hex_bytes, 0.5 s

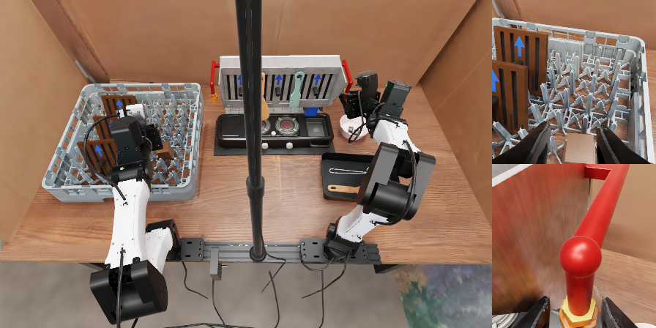R 325 629 642, -32 36 87, 94 1 35, 30. L -304 619 499, -19 42 89, 98 0 21, 30. Camera 880, 0 86 52, 100 1 0

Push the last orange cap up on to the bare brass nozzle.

75282F6267E4847837AB8800800800800800800AA9
